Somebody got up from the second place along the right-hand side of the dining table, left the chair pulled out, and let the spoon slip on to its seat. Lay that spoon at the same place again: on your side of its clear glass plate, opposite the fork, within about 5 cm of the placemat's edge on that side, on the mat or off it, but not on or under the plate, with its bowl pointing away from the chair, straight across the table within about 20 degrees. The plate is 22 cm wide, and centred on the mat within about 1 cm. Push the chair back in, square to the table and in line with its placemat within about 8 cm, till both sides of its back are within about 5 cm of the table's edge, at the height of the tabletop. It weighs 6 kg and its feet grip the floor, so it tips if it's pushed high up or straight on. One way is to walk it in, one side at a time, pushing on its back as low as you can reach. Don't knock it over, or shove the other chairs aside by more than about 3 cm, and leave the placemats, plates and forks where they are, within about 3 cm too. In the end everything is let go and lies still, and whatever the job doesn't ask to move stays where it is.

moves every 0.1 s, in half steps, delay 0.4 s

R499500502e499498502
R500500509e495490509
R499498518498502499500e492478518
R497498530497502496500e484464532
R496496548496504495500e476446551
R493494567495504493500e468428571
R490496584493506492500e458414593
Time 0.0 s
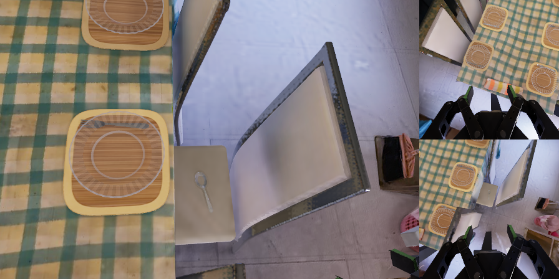C565 R569622260482589541592501539088e614573118 L366619173481588544591499540088e441574042

R487500598491506488500e449406613
R484508612489508487500e441402632
R480518624489508487500e434404649
R477530636490510485500e428412664
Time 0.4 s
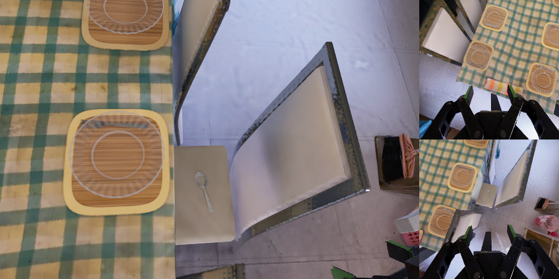C565 R569622264483590541592500538088e613569122 L366619173481588544591499540088e441574042

R473546645488510484500e425422678
R467562651487510486500e421436692
R464578656487508486500e419452704
R461596661487506486500e417470712
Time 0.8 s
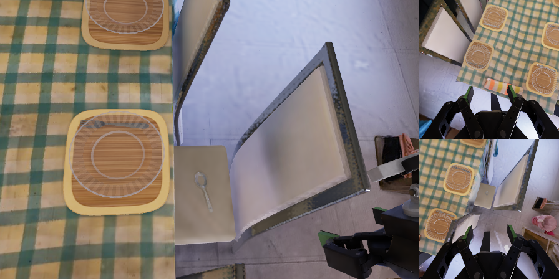C565 R566624276487592538593498538088e607558137 L366619173481588544591499540088e441574042

R457616661487506486500e419492718
R454636657488506489500e421514721
R452656654487506491500e425536723
R450674644487506491500e429558719
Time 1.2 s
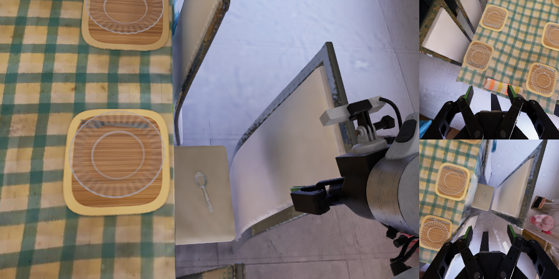C565 R561633294492594533593495537088e598549161 L366619173481588544591499540088e441574042

R452690633486504492500e435580713
R451704622487504495500e441600703
R453716606489504496500e448618690
R456724592489506499500e455634676
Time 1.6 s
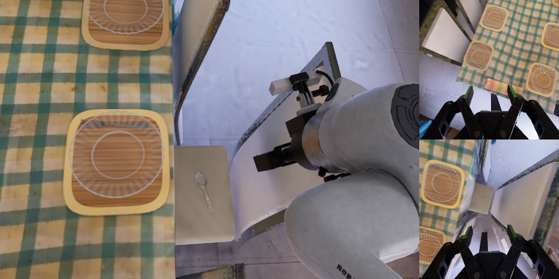C565 R554654313496597526593494537088e587550190 L366619173481588544591499540088e441574042

R457730574488506500500e462646660
R462730557488506500500e469654643
R465728542489506503500e477660624
R468722528491506504500e482662607
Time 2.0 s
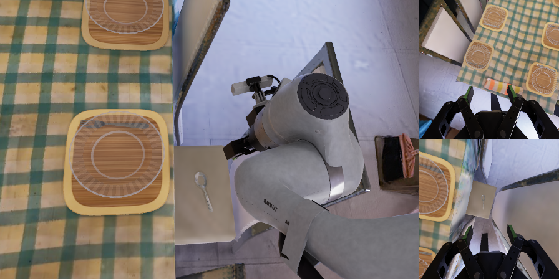C565 R548685327499598518593494537088e578562217 L366619173481588544591499540088e441574042

R473714515491508504500e489660590
R477700504491508504500e494656572
R480684496493508505500e498648558
R482666492494508506500e501636544
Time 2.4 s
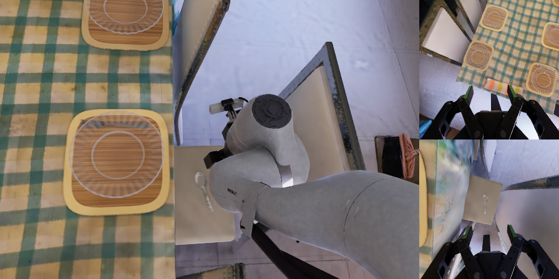C565 R543720331499599510593497537088e573582237 L366619173481588544591499540088e441574042

R485646490495508504500e504622534
R486626488495508504500e507608524
R489602491497508505500e508590518
R490576497500508504500e509570512
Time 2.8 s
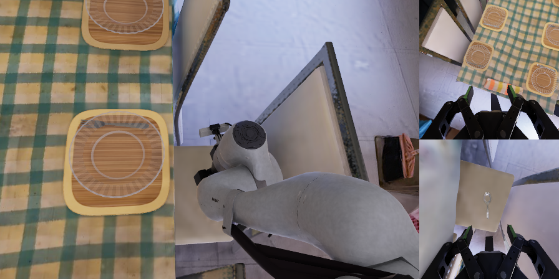C565 R541747328498600505593500536088e571601247 L366619173481588544591499540088e441574042

R492548502501508503500e510548508
R492524510501506503500e509528505
R492508514
R492500514
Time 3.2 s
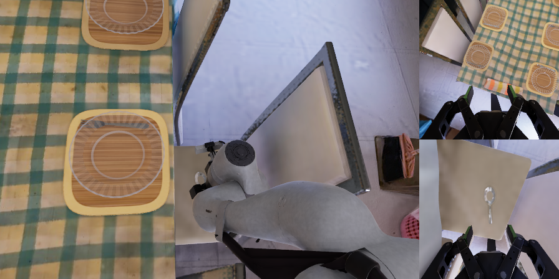C565 R540770322496600501594503534088e570617251 L366619173481588544591499540088e441574042

R493498512
R495500509
R495500509
R496500507
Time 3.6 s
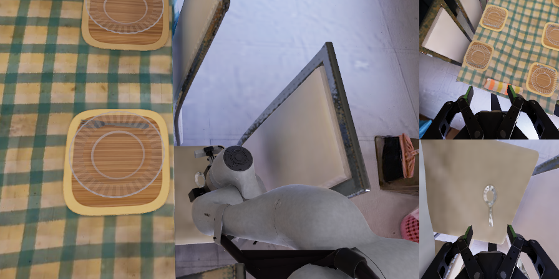C565 R539774322496600501594504533088e570622251 L366619173481588544591499540088e441574042

R496500507
R496500507
R496500507
R496500507
R496500507
R497502505
R499504502
R498504499
R499504497
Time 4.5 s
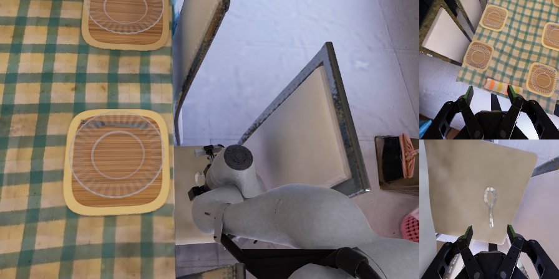C565 R539774323495600501595504532088e570622251 L366619173481588544591499540088e441574042

hold
hold
hold
hold
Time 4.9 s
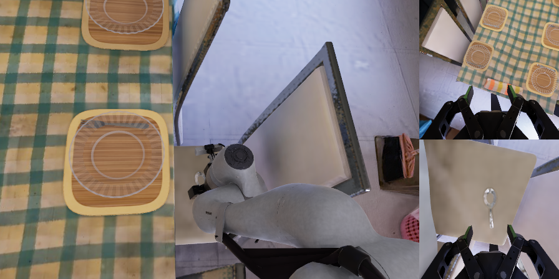C565 R539774323495600501595505531088e571623252 L366619173481588544591499540088e441574042

hold
R500506500500500500460
R499512502500500500460
R501516503500500500460
R500520504500500500460
R500522504500500500476
R500522504500500500483
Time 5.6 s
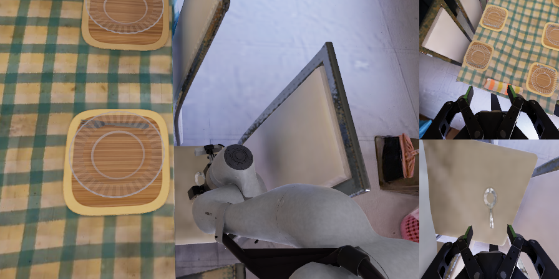C565 R539774323495600501595504531079e571623252 L366619173481588544591499540088e441574042

R502522505
R502520505
R501520507
R502514505
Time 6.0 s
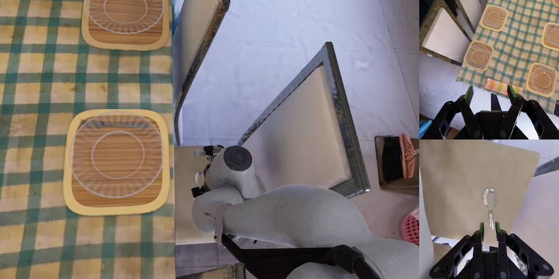C565 R539777323495600501595505531032e571626252 L366619173481588544591499540088e441574042

R500516504
R501516503
R501518503
R499520502
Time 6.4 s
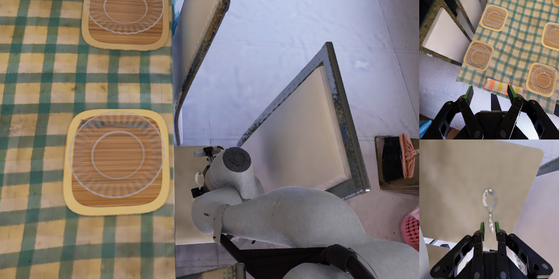C565 R539780324495600501595505531030e571629252 L366619173481588544591499540088e441574042

R499520502
R499518502
R499518502
R499518502
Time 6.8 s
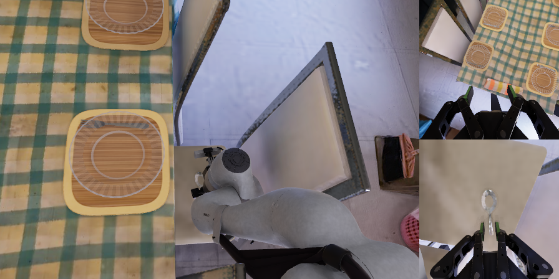C565 R539782324495600501595505530030e571631252 L366619173481588544591499540088e441574042

R499516502
R499518502
R498518504
R500500500500500500500
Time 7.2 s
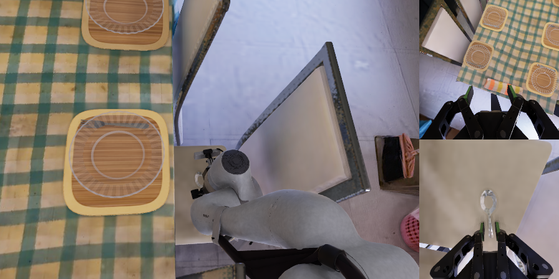C565 R539785324495600501595505530030e571634252 L366619173481588544591499540088e441574042

hold
hold
hold
R500498500500500500470
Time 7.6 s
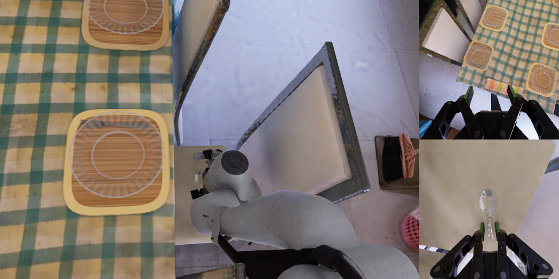C565 R539786324495600501595505530030e571636252 L366619173481588544591499540088e441574042

R500496500500500500470
R500496500500500500470
R497502494500500500486
R497502494500500500489
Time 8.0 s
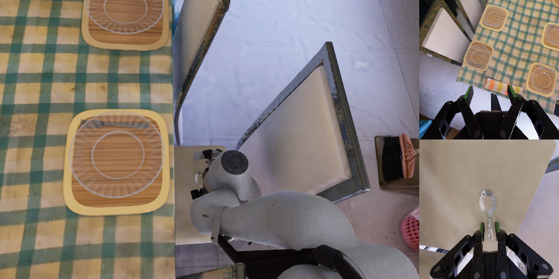C565 R539787324495600501595505530030e571636252 L366619173481588544591499540088e441574042

R497500494500500500489
R497500494500500500489
R497500494
R497500494
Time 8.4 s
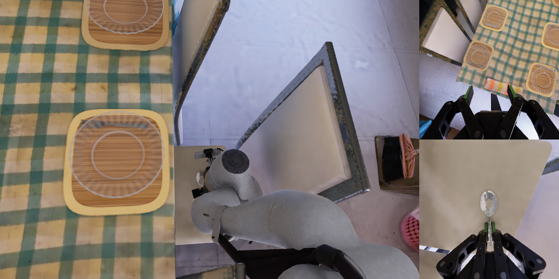C565 R539786325495600501595505530011e571636252 L366619173481588544591499540088e441574042

R497500494
R497500494
R497500494
R497500494
R497500494
R498500495
R498500495
R500500496
R500500496
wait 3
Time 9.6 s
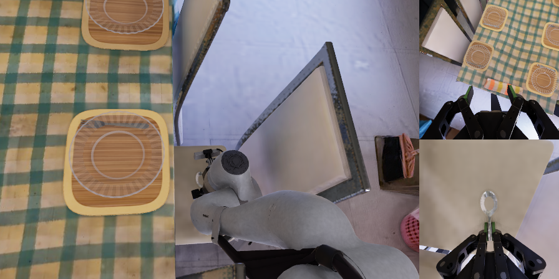C565 R539786325495600502595505530012e571636252 L366619173481588544591499540088e441574042

hold
hold
hold
hold
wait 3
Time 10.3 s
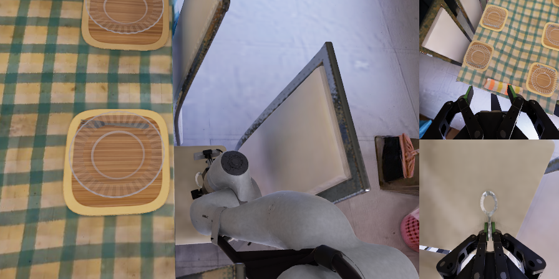C565 R539786324494600502595505529011e571636252 L366619173481588544591499540088e441574042

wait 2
R504498502
R504498502
R505452503
R506404501
R507360504
R508326507
R509360505
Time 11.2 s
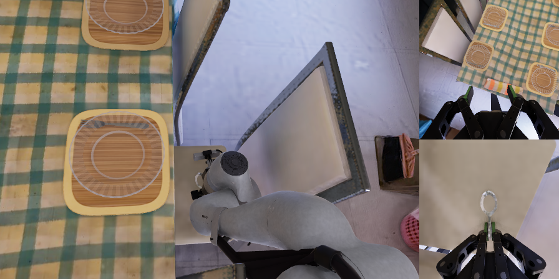C565 R539786324495600501595505529011e571634252 L366619173481588544591499540088e441574042

R513360498
R515362494
R512350495
R509334496
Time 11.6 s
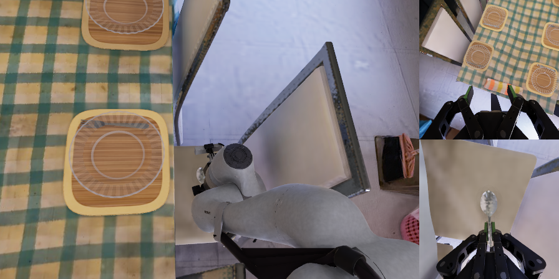C565 R538772324495600502595504530011e571622251 L366619173481588544591499540088e441574042

R504324493497490501490
R499320490496480503490
R493320487498472504490
R495322488500466504490
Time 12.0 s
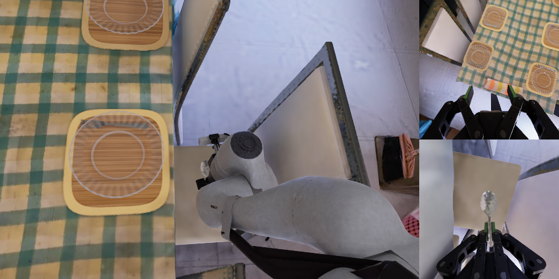C565 R539753324496600502595503530011e572604248 L366619173481588544591499540088e441574042

R495328488501464503490
R493332487501462503490
R483348486501462503490
R472362485501462503490
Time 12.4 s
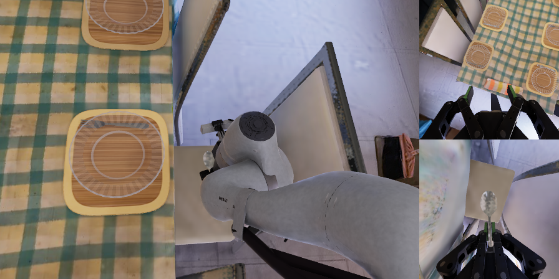C565 R539729322496600500593504536011e575587241 L366619173481588544591499540088e441574042

R456388480502456501490
R441410479502450501490
R428438477502446501490
R421458477504446502490
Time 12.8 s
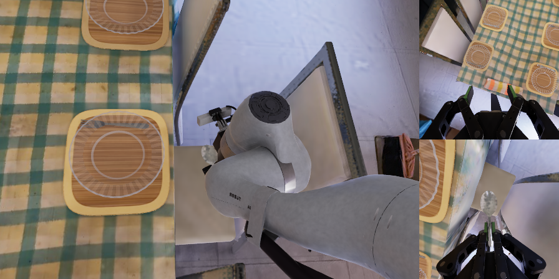C565 R537710319495600499588504548011e578574232 L366619173481588544591499540088e441574042

R436472488504454502490
R435480489504456500490
R432482490505454498490
R434482496506458497490
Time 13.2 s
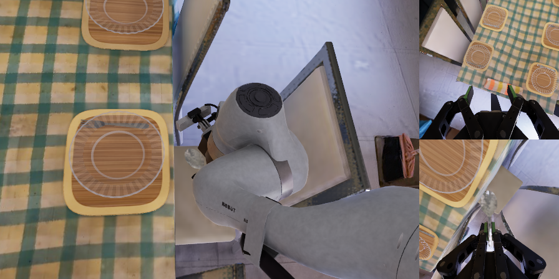C565 R527697311495600497574506567011e578567225 L366619173481588544591499540088e441574042

R426486493505456498490
R421488495505454498490
R427490501505456498490
R419494501504456500490
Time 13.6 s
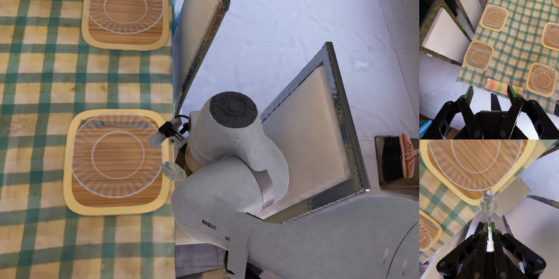C565 R516696305494600495560507580011e576567224 L366619173481588544591499540088e441574042

R414496503504454500490
R417496509504458500490
R409496512504456500490
R405496511504456502490
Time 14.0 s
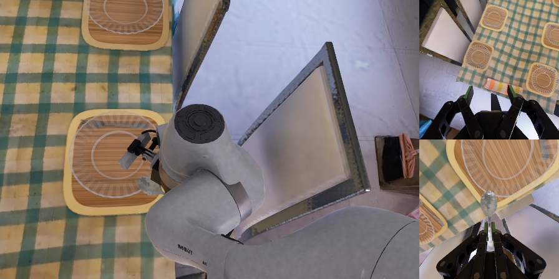C565 R506696298495600495544507589011e572567223 L366619173481588544591499540088e441574042

R409496516504458502490
R409508516504458502490
R413516516504458502490
R422520521504462502490
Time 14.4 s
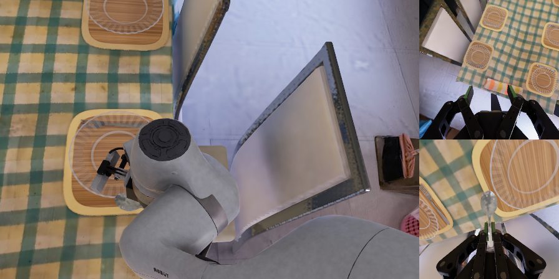C565 R496697291497600494527506596011e569568223 L366619173481588544591499540088e441574042

R437530527504472502490
R453532536505478503490
R463532541505484503490
R469528544505486503490
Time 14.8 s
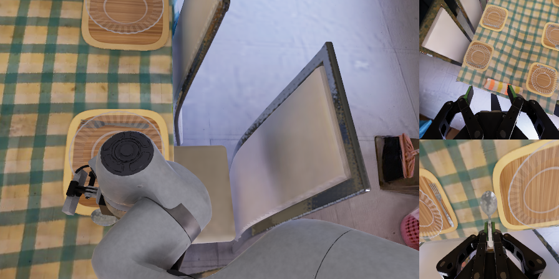C565 R485699285498600493509507599011e565571225 L366619173481588544591499540088e441574042

R467522548506488506490
R467516548508488507490
R466512550508490507490
R468510549509490505490
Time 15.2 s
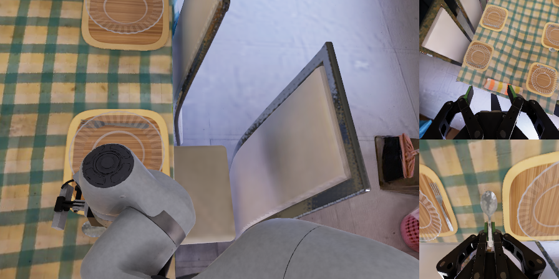C565 R481705282500600492501508600011e562575227 L366619173481588544591499540088e441574042

R468510549509490505490
R468510549509490505490
R469506552509492505490
R471502553509492505490
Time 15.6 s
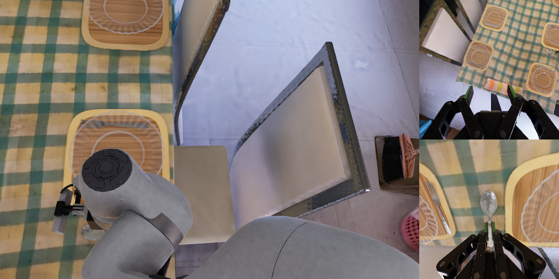C565 R480709282499600492499508600011e561578229 L366619173481588544591499540088e441574042

R473498553509494505490
R475496554509494505490
R475494554509494505490
R475494554509494505490
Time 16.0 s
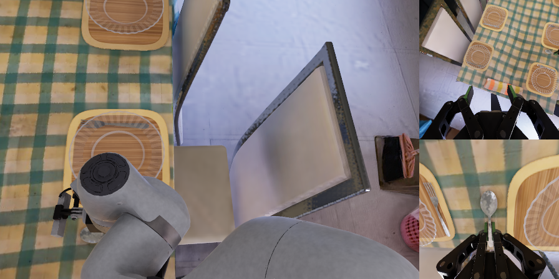C565 R480711281499600492498508600011e560579229 L366619173481588544591499540088e441574042

R475494554509494505490
R475494554509494505490
R475494550506494506490
R478492540504496505490
R483490532
R487486523
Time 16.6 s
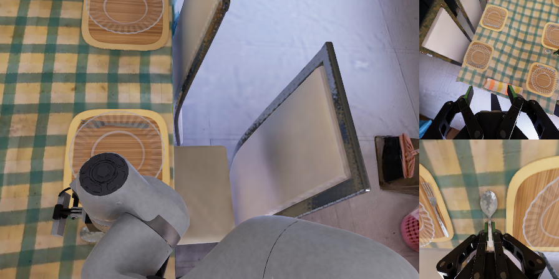C565 R479711282500600493496507600011e560580230 L366619173481588544591499540088e441574042

R491484520
R492482518
R493482517
R493482517
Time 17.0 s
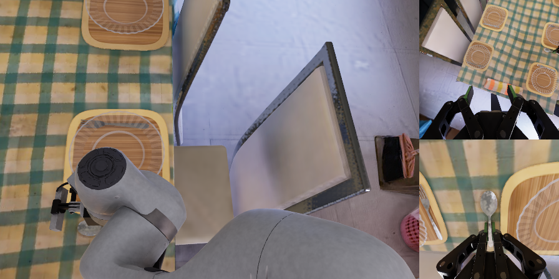C565 R477713285499600494494506600011e559582232 L366619173481588544591499540088e441574042

R493482517
R493482517
R493482517
R494484515
R495488509
R499492502
R501496498
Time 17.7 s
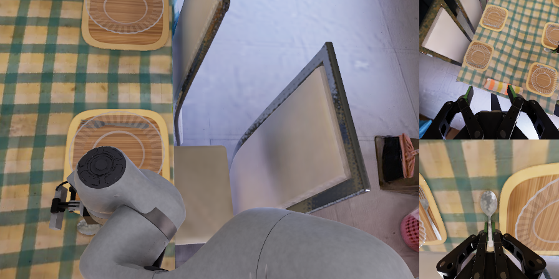C565 R477712286498600494494506600011e559582232 L366619173481588544591499540088e441574042

R502496496
R502496496
R502502496
R502508496
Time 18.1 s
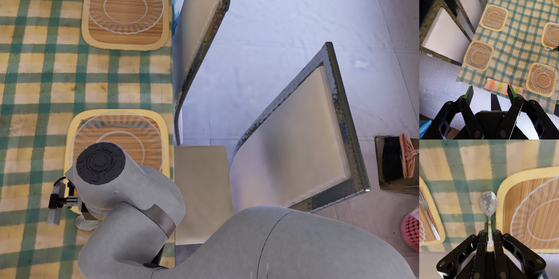C565 R476711288497600495494505600011e559583232 L366619173481588544591499540088e441574042

R502514496
R502518496
R501520498
R500514500
R498508504
R497502505
R498502504
R498502504
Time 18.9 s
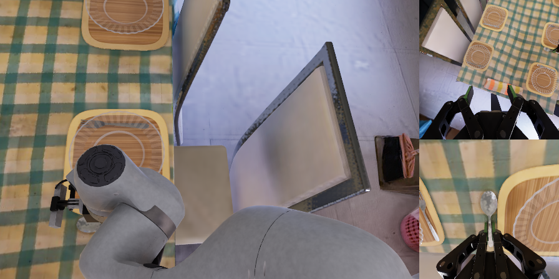C565 R477713287498600494494506600011e559583233 L366619173481588544591499540088e441574042

R498502504
R498502504
R498502504
R498502504
R498502504
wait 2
R500498500500502500515
R500496500500502500515
R500492500500502500515
R501490498500502500507
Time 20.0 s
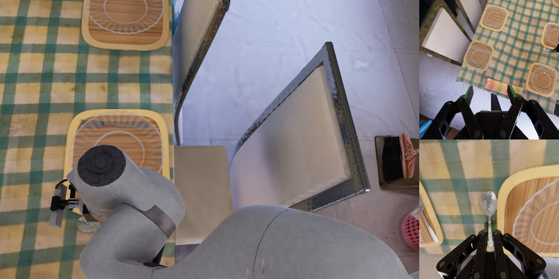C565 R476714288498600495494505600012e559584233 L366619173481588544591499540088e441574042

R501476498
R502464496
R503426495
R505392491
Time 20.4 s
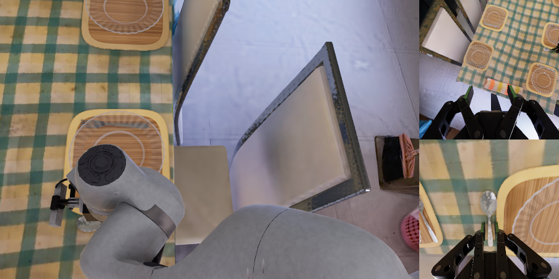C565 R476714288497600495494505600026e559584233 L366619173481588544591499540088e441574042

R528356486496500498508
R552332481496502498508
R554368477494500499508
R549416470494500499500
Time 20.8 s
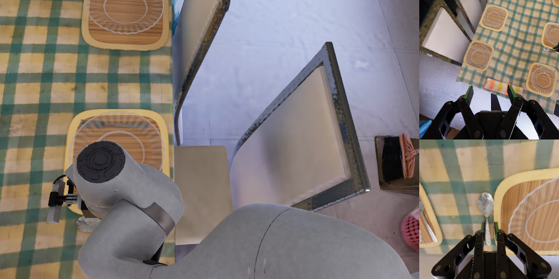C565 R475711290497600496494503600026e559583232 L366619173481588544591499540088e441574042

R537464461492500498500
R526492457492500498500
R520498461491498500500
R517492466491500500500
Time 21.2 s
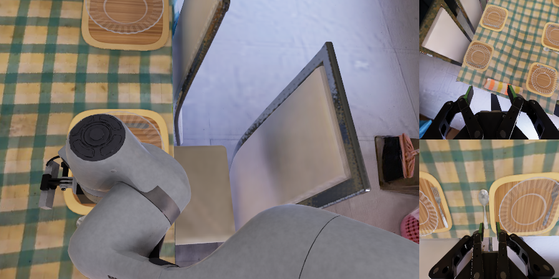C565 R477691293497600499495501600034e563575227 L366619173481588544591499540088e441574042

R515488469493500501500
R514488471493500501500
R514488471493500501500
R514488471493500501500
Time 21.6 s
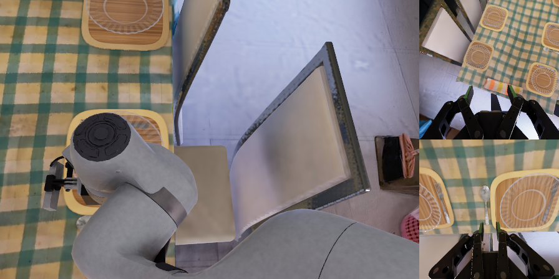C565 R479690292498600498494502600034e565572226 L366619173481588544591499540088e441574042

R514488471493500501500
R514488471493500501500
R514486474493500501500
R513486480
R511488488
R507492492
R506496494
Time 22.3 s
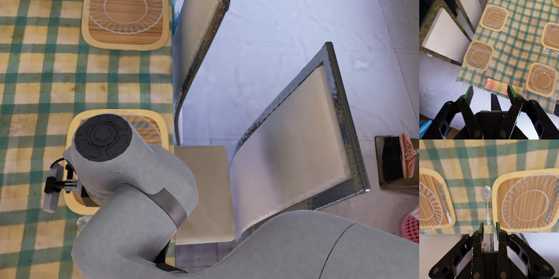C565 R479690290497600497495503600034e565572225 L366619173481588544591499540088e441574042

R505496496
R505496496
R503496495
R503496495
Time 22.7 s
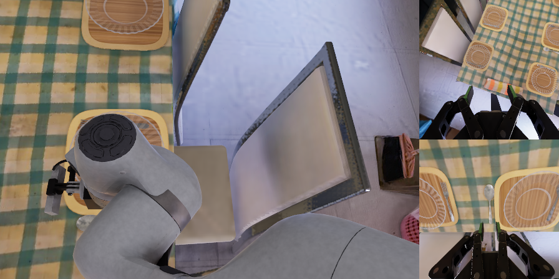C565 R481689289497600495495505600034e566570224 L366619173481588544591499540088e441574042

R503494495
R502494496
R504494497
R504494497
R541468500500514500500
R578442504502528501500
R612416507504542500500
R631402506507550499500
R637398500507554499500
R634400497507554499500
R633404496507554499505
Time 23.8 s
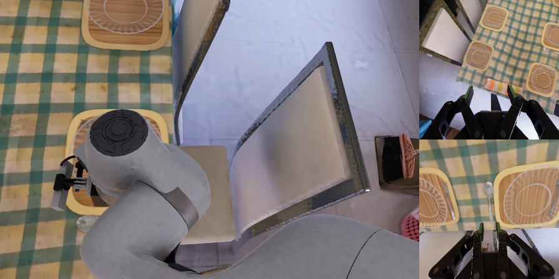C565 R485686289496600494501506600034e569568222 L366619173481588544591499540088e441574042

R632406497507556499505
R631406499507556499507
R631404504507556499500
R631404504505556498500
